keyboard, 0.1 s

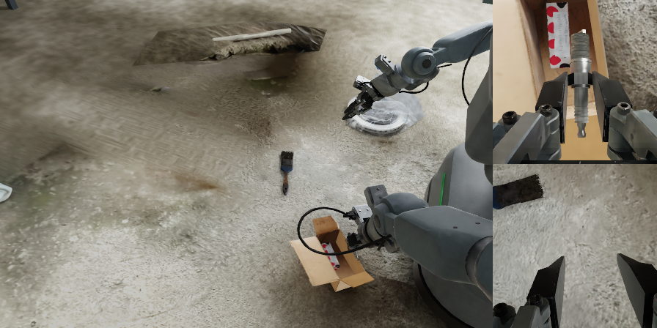R 354 808 1027, -54 82 20, 34 0 94, 40. L 283 852 513, -6 94 34, 98 0 18, 18. Camera 993, 0 72 70, 100 0 0

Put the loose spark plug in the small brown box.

L> a1 f8 w1 x18
